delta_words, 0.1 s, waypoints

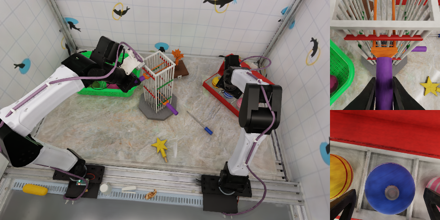R 353 760 589, 34 87 36, 75 -2 -66, 79. L -96 563 472, 51 75 42, 64 0 -77, 18. Camera 829, 2 85 52, 100 -2 0

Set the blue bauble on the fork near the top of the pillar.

R right 6 down 24 away 12 tipaway 2 tipleft 1 open 1 L right 0 tipleft 1 close 17
